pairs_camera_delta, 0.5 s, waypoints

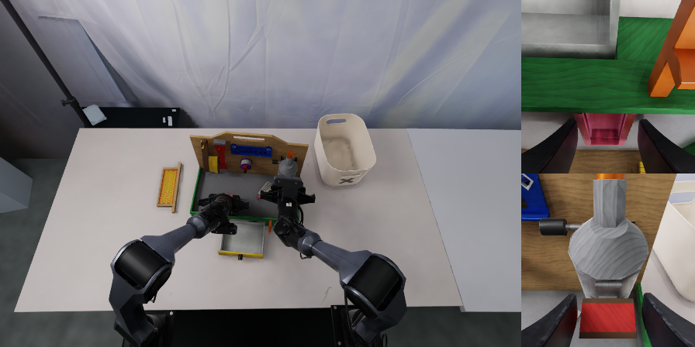R 86 31 922, 7 -54 84, 100 8 -3, 54. L -119 92 997, 1 -11 99, -100 -7 0, 50. Camera 988, 2 -48 -88

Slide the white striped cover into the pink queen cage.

R: position x=-4 y=+29 z=-40 rotation rx=-0.7 ry=-0.2 rz=+0.0 grip=+1 | L: position x=+1 y=-2 z=+1 rotation rx=+0.4 ry=+0.5 rz=-0.1 grip=+1
